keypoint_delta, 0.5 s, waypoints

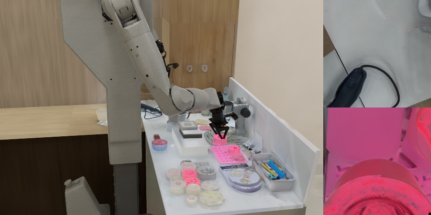R 306 825 1826, 18 98 4, 27 0 -96, 59. L 23 666 2290, 23 97 -6, -28 0 -96, 88. Base. Camera 918, 0 34 94, 100 0 0

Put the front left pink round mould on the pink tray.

R499528499503500491494499502 L500500500499500496501500505
